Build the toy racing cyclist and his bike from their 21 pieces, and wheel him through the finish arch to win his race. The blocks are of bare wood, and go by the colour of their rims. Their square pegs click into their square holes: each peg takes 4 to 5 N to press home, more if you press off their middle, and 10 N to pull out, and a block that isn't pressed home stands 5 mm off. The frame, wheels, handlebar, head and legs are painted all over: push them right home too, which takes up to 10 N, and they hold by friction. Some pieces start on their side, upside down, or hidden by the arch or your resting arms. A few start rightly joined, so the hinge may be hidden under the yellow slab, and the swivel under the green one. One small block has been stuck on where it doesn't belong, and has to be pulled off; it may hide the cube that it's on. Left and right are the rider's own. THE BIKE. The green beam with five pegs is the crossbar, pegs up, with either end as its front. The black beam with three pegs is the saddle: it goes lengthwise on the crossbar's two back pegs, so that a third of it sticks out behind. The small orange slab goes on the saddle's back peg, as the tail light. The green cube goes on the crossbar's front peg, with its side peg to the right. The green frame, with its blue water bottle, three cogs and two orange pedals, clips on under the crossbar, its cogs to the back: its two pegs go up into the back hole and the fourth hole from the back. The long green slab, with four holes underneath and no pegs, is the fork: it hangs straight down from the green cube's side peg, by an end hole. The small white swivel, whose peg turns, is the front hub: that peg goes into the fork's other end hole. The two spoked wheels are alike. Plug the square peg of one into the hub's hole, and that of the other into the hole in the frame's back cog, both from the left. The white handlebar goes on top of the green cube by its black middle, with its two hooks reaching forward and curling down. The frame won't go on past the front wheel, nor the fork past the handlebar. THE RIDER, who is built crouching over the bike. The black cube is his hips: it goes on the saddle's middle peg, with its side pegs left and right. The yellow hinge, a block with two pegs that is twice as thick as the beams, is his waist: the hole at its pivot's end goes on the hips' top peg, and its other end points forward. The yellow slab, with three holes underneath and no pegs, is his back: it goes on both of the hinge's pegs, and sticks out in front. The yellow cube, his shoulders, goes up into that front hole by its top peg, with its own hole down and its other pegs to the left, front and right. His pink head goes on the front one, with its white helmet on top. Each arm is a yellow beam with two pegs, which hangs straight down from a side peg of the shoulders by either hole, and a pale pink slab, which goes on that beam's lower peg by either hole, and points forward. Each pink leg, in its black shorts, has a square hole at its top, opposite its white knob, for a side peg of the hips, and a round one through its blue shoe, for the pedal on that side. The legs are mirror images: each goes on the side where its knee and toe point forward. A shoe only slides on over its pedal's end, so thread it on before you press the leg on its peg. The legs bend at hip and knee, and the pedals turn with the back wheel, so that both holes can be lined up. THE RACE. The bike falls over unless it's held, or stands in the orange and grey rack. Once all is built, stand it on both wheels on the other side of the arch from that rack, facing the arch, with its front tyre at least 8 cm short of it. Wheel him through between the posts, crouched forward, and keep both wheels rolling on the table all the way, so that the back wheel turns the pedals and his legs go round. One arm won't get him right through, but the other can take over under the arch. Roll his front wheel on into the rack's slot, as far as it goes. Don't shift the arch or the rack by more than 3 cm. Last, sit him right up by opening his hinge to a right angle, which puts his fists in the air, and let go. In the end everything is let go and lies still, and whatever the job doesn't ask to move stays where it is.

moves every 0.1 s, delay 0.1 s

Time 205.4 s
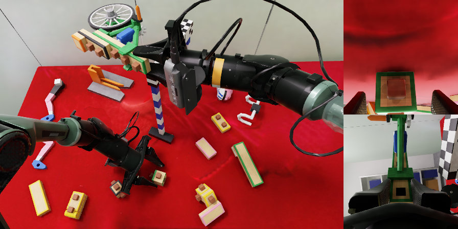C558 R480584332407515533512599488031 L483668302566571476534500594055

L499503495
L498503495
L498503495
L498503495
L498503495
L498503496
L499503497
L499502498
L499501498
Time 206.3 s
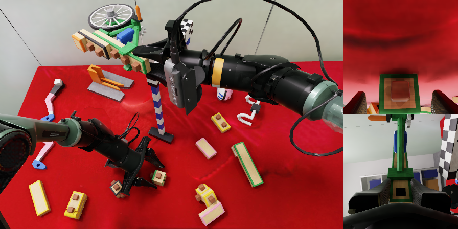C558 R480584332407515533512599488031 L483669301566571476534501594055

L499501498
L500501498
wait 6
L500500500499500500460
L500500500499500500460
L500500500499500499460
L500500500500500499471
L500499500500500500471
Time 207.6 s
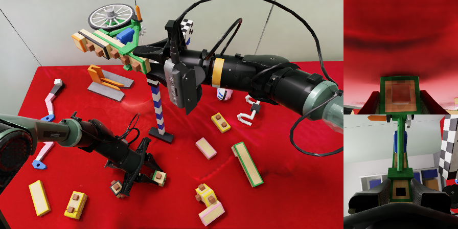C558 R480584332407515533512599488031 L483669301566571475534501594031

L499500500499500500471
hold
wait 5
R503495502500502501490 L499496500
R505490504499504503490 L498492500
R514478509496510508490 L497481501501500500490
